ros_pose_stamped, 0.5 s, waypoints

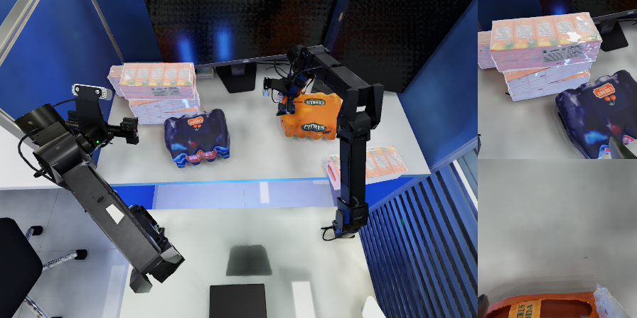R 444 -138 82, 4 33 -94, 99 -13 -1, 72. L 213 321 318, 85 -16 -51, -18 -98 1, 88. Camera -181 38 828, 47 -2 -88, -3 -100 1
right_pose: {position: {x: 0.4436, y: -0.1380, z: 0.0820}, orientation: {x: -0.741, y: -0.649, z: -0.126, w: 0.114}}
right_gripper: {position: 0.0724}
left_pose: {position: {x: 0.2134, y: 0.3208, z: 0.3180}, orientation: {x: 0.864, y: -0.075, z: 0.495, w: 0.049}}
left_gripper: {position: 0.0876}

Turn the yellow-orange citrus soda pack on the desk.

right_pose: {position: {x: 0.4474, y: -0.1602, z: 0.0751}, orientation: {x: -0.761, y: -0.632, z: -0.109, w: 0.095}}
right_gripper: {position: 0.0716}
left_pose: {position: {x: 0.2135, y: 0.3207, z: 0.3180}, orientation: {x: 0.864, y: -0.074, z: 0.495, w: 0.049}}
